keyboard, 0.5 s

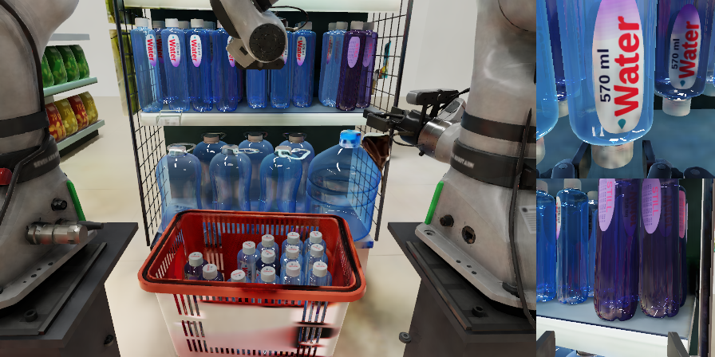R 288 177 873, -42 -11 90, 91 0 42, 89. L -33 -40 1014, -9 -14 99, -100 0 -9, 46. Camera 735, 0 39 92, 100 -1 0

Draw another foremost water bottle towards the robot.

R> x1 L> r10 x46
